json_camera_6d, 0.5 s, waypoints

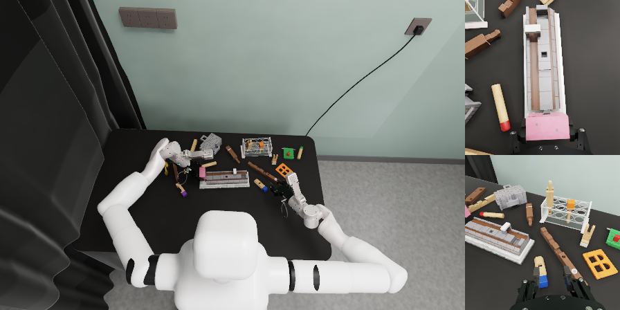R 207 136 1301, -44 -45 78, 88 -39 27, 35. L -157 94 1376, 47 45 76, 6 85 -53, 56. Camera 1309, 3 -53 -85
{"right": {"position": [0.207, 0.136, 1.301], "rotation": [-0.180, -0.801, -0.571, 0.880, -0.390, 0.270], "gripper": 0.035}, "left": {"position": [-0.157, 0.094, 1.376], "rotation": [0.881, -0.293, -0.372, 0.057, 0.846, -0.530], "gripper": 0.056}}

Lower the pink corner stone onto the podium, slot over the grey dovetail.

{"right": {"position": [0.207, 0.136, 1.301], "rotation": [-0.181, -0.802, -0.570, 0.880, -0.391, 0.271], "gripper": 0.036}, "left": {"position": [-0.157, 0.101, 1.384], "rotation": [0.881, -0.293, -0.370, 0.056, 0.843, -0.535], "gripper": 0.015}}
